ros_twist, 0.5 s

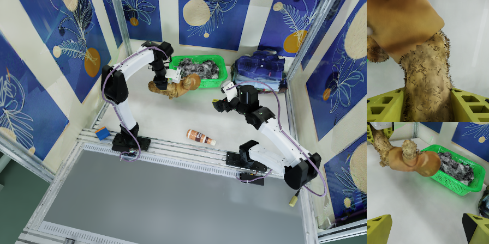R 201 -127 265, 68 64 -36, 73 -65 21, 75. L 274 173 212, 12 -14 -98, -99 -6 -12, 40. Camera -502 -85 981, 58 12 -81, 20 -98 0

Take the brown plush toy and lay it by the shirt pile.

right_twist: {linear: {x: 0.000, y: 0.001, z: -0.002}, angular: {x: -0.01, y: 0.00, z: 0.00}}
right_gripper: {position: 0.074}
left_twist: {linear: {x: 0.032, y: -0.181, z: -0.019}, angular: {x: -0.06, y: -0.03, z: -0.76}}
left_gripper: {position: 0.000}
